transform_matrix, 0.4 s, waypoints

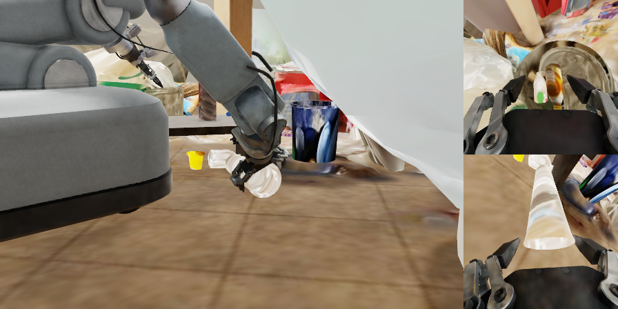R 231 -296 21, 57 46 -68, 82 -38 43, 101. L 572 565 191, 73 0 -69, -25 -93 -26, 81. Camera -665 -1102 339, 69 70 -21, 71 -70 1
right matrix: 0.061 0.818 0.571 0.231 0.799 -0.384 0.464 -0.296 0.599 0.428 -0.677 0.021; gripper: 0.101
left matrix: 0.638 -0.250 0.728 0.572 -0.361 -0.933 -0.003 0.565 0.680 -0.261 -0.685 0.191; gripper: 0.081

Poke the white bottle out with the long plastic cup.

right matrix: 0.061 0.812 0.580 0.234 0.797 -0.390 0.462 -0.295 0.601 0.434 -0.671 0.023
left matrix: 0.636 -0.250 0.730 0.571 -0.360 -0.933 -0.006 0.565 0.682 -0.259 -0.684 0.190; gripper: 0.082
